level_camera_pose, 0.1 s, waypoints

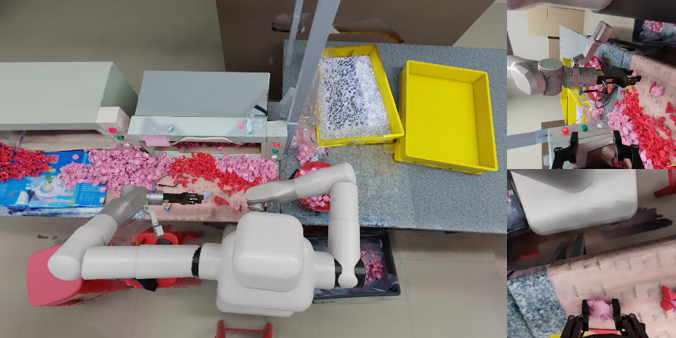R 24 1261 217, 0 100 0, -97 0 23, 29. L -214 1043 220, 95 31 3, -31 94 -12, 45. Camera 1277, 0 95 32, 100 -1 0
R506815304500600500403500523029 L446761305595531503469594488045

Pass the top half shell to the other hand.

R506815304501600500403500523044 L447761305595531503469594489046
